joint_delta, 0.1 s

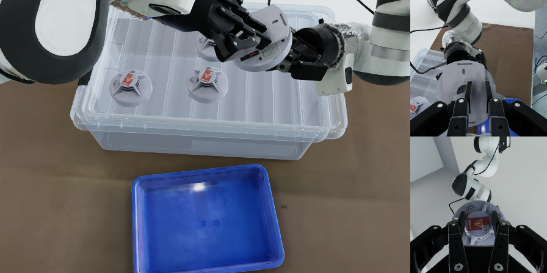R joints 30 16 -20 -111 103 51 71, 413 -40 452, -55 71 45, -75 -65 11, 45. L joints -25 -25 -15 -112 -40 126 52, 387 -29 520, 24 -71 -67, -96 -26 -7, 20. Camera 1 13 910, 50 4 -87, 7 -100 -1

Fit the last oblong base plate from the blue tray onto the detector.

R500500500500500500500461 L495505506497491497520480
